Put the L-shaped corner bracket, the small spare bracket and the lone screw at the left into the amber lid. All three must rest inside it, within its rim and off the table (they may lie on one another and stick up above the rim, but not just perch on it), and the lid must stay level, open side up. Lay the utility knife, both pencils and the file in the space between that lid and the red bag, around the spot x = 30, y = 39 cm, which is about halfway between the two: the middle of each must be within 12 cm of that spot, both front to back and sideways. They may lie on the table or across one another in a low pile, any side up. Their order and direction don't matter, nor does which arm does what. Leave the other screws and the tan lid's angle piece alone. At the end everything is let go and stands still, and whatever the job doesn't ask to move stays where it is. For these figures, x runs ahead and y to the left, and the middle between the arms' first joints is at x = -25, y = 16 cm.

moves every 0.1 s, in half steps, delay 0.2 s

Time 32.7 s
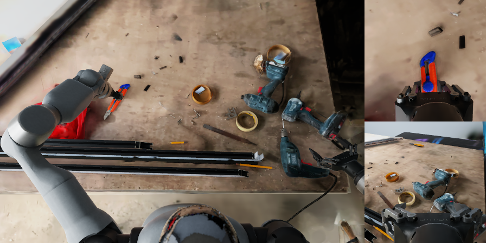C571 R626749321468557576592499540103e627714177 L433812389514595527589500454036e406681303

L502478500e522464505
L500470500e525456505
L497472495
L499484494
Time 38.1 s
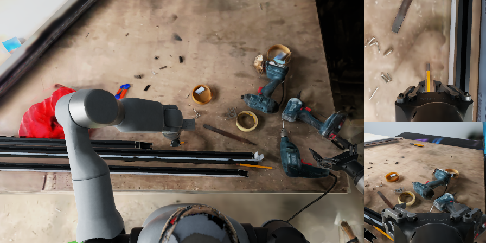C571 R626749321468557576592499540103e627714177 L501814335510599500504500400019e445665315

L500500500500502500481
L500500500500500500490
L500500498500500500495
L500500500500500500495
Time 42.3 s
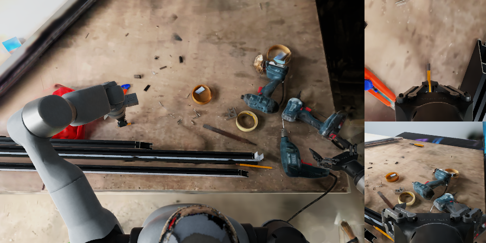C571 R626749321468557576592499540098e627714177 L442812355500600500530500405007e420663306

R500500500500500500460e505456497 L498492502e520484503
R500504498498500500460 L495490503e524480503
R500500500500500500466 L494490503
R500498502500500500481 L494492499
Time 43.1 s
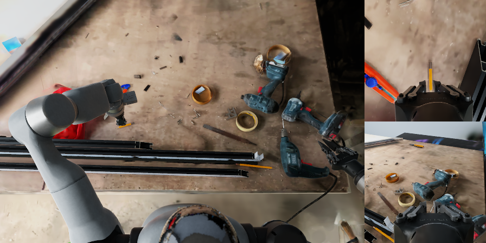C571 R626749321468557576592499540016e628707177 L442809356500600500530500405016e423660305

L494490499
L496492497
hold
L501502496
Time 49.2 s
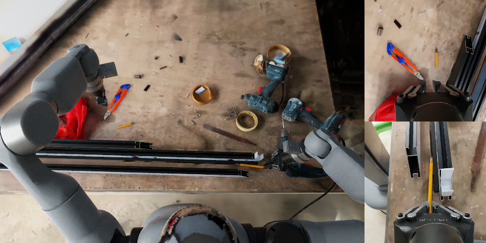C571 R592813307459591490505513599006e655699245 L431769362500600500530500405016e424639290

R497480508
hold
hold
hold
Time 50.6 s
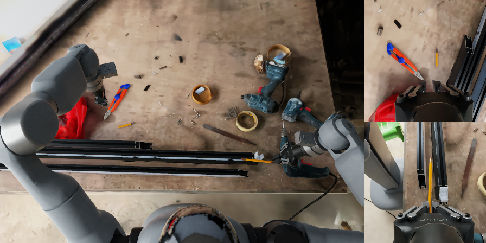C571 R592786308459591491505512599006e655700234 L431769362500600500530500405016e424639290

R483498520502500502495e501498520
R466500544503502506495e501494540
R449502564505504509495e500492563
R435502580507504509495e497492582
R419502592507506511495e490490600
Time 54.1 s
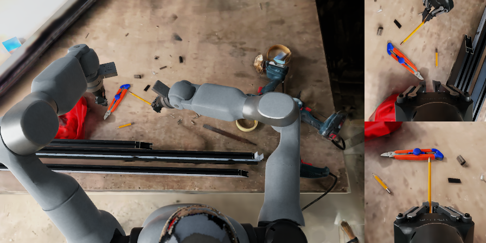C571 R471808376456586524547499588006e579702326 L431769362500600500530500405016e424639290

R500504500
hold
hold
hold
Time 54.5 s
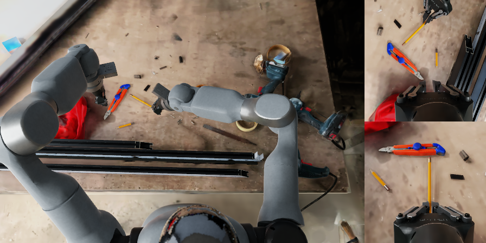C571 R471813375456587524547499588006e578705326 L431769362500600500530500405016e424639290

R500498502500500500533
R500498502500500500533
R506478501500500500526e494454503
R514460498500500500509e500432502
R514468504
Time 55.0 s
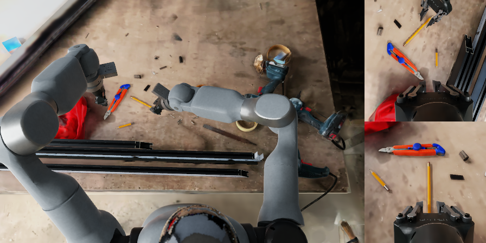C571 R471812375456587524547500588033e578704326 L431769362500600500530500405016e424639290

R506492501
R502504498
hold
hold
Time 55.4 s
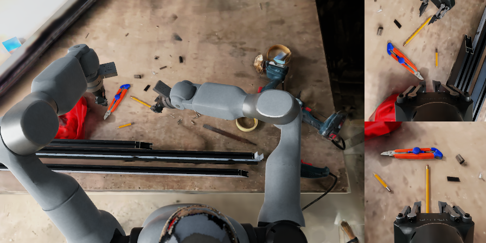C571 R472807375456587524547499588038e578696326 L431769362500600500530500405016e424639290

R508500501502496500500e502494500
R525498509506490497500e508480499
R552494521513480494500e517462496
R579490525515470490500e525444491
R612494519516462484500e532432486
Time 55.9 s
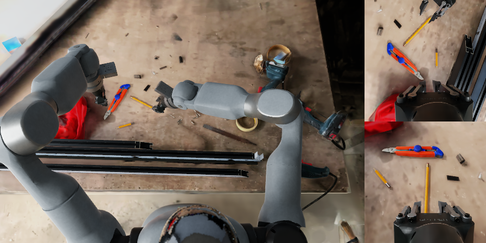C571 R475807376455586524541496591038e579693326 L431769362500600500530500405016e424639290

R642496507513454478500e535424483
R671500489506452471500e537420477
R697498476501452466500e538420471
R711496462495456463500e537426469
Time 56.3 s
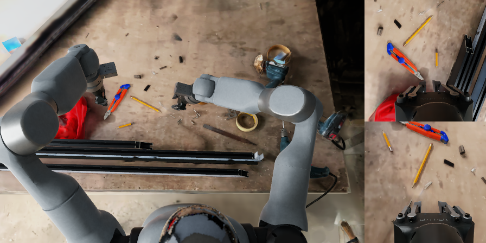C571 R498806377459589519509484598038e585680323 L431769362500600500530500405016e424639290

R712492454489462462500e533434468
R690486451486470466500e526446469
R652482462487480474500e520458474
R592486474492488485500e512474484
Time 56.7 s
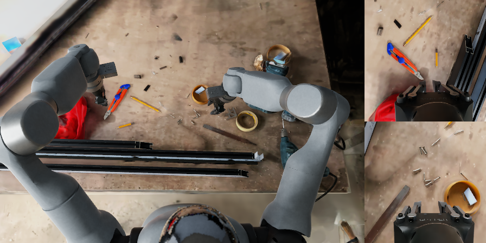C571 R540806368480598503474492596038e591667317 L431769362500600500530500405016e424639290

R538494491499496494500e505490493
R506498497
hold
hold
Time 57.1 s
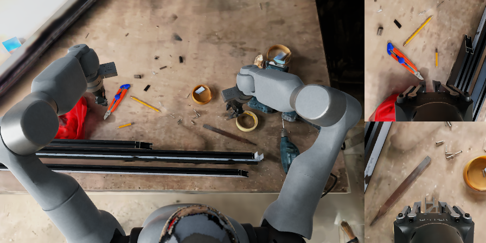C571 R556804363490599497466499594038e594662315 L431769362500600500530500405016e424639290

hold
R502518502e495512507
R503554505e489538521
R504566501e489546525
R503540496e492528513
R500510500
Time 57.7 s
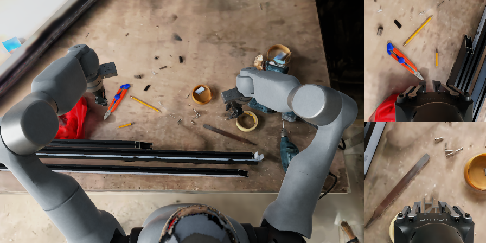C571 R557810364489599498466498594038e593665316 L431769362500600500530500405016e424639290

hold
hold
hold
R498500502500500500463
R498500502500500500463
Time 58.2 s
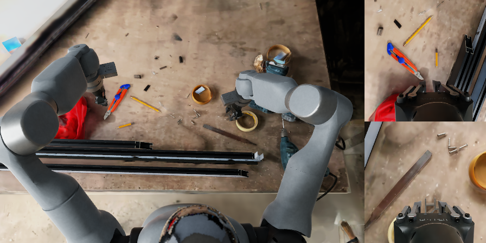C571 R557813364490599498466499594038e592668318 L431769362500600500530500405016e424639290

R498500500500500500474
R498500498498500500478
R498500500498500500478
R500500500500500500478
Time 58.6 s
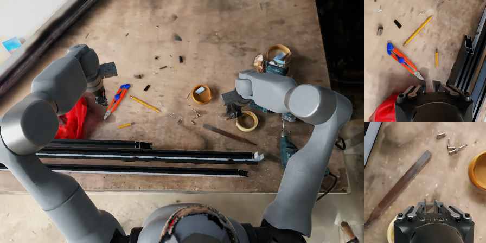C571 R557813364490599498466499594024e592668318 L431769362500600500530500405016e424639290

R493474505
R485448510
R488458515
R493484507
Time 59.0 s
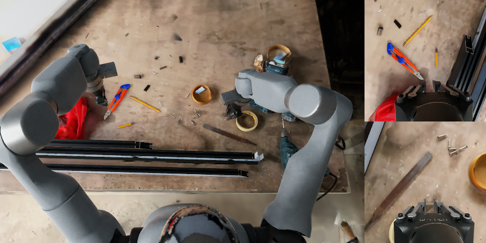C571 R556810364490599497466500594024e592667317 L431769362500600500530500405016e424639290

hold
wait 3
R493498509502504500490e498502502
R469494534506516503490e493512507
R439488564507530505490e488524515
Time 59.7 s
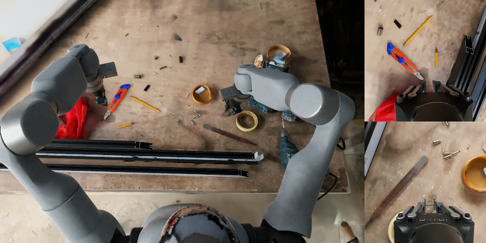C571 R555806366490599497467499594024e591665317 L431769362500600500530500405016e424639290

R416482581507540507490e481534520
R406476580505546511490e479538519
R406472568500550512490e481538518
R414472553496546512490e484538516
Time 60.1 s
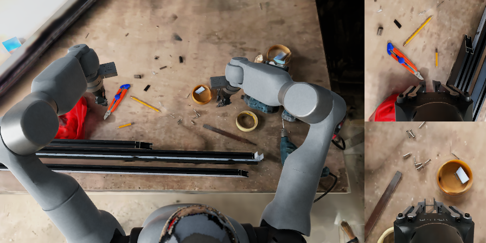C571 R542804378487599504491495599024e589669319 L431769362500600500530500405016e424639290

R430478537494536511490e486532512
R457486522495522507490e491520509
R484494512499508504490e495508503
R495498505
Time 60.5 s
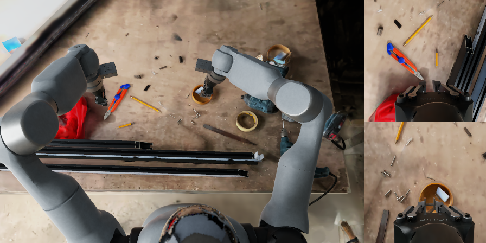C571 R527799386481598505521499598024e586675322 L431769362500600500530500405016e424639290

hold
hold
hold
R500522502e495516505
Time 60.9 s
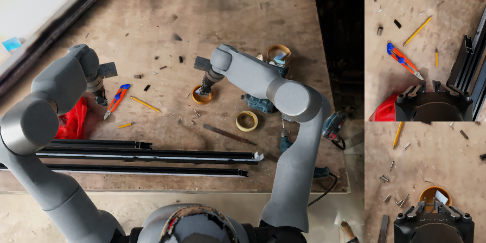C571 R525799387480598505523499597024e585677322 L431769362500600500530500405016e424639290

R500566502e488546513
R499584496e486556514
R501552494e491534509
R500512502
R499498506
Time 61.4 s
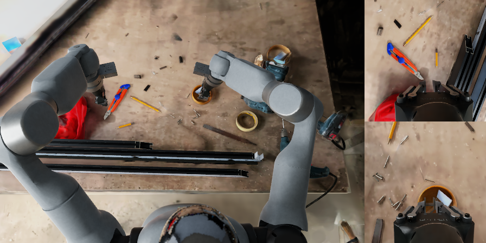C571 R525809387480598505523499597024e584683324 L431769362500600500530500405016e424639290

hold
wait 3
R498498500500500500514
R500498500500500500507
R500478500500500500505
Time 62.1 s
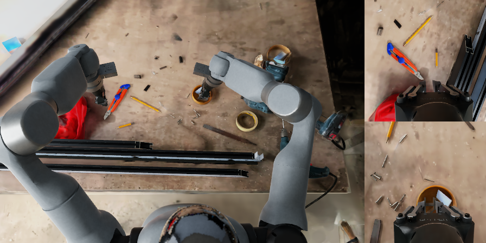C571 R525810387480598506523499597024e583684324 L431769362500600500530500405016e424639290

R500460498
R500468502
R502490500
R503502496
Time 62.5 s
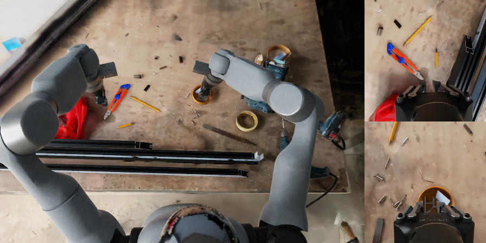C571 R525805388480598506523499597030e584681324 L431769362500600500530500405016e424639290

R503502496
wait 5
R510502497e504498499
R536504491e523488493
R569506479504502499500e549478482
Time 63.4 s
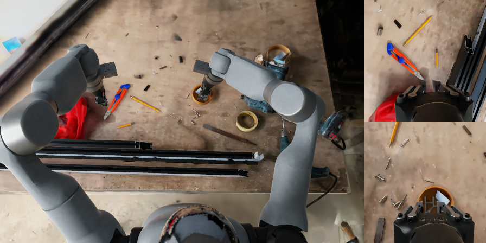C571 R525805387480598506523499597030e585680323 L431769362500600500530500405016e424639290

R594506464506504499500e573466472
R601508437504504501500e588462460
R600510417501506504500e596462448
R584508398501506510500e599466439
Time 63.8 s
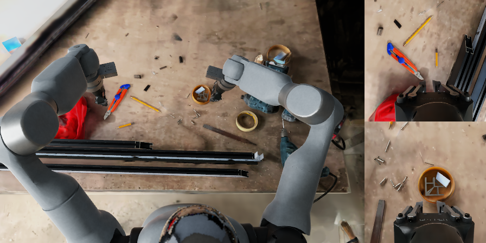C571 R540806382480598510525496597030e595675319 L431769362500600500530500405016e424639290

R564504386502508514500e598470431
R539498380502510516500e593476428
R512494383500510518500e580486430
R494490398499508520500e565492438
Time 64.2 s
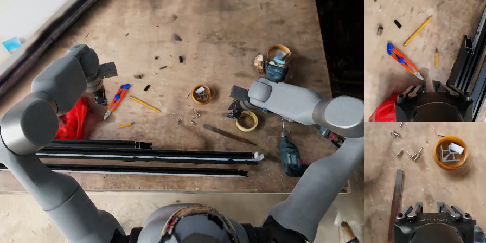C571 R556807363474595514531495595030e615669307 L431769362500600500530500405016e424639290

R486488421500506516500e547496452
R491492450499504510500e528498470
R493494479e512500487
hold
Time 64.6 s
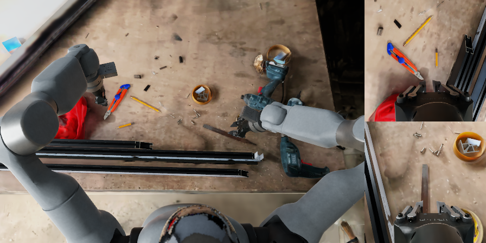C571 R556806345464592516537499593030e627668296 L431769362500600500530500405016e424639290

hold
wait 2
R500520502e494510511
R500556502e486532530
R501568496e483540536
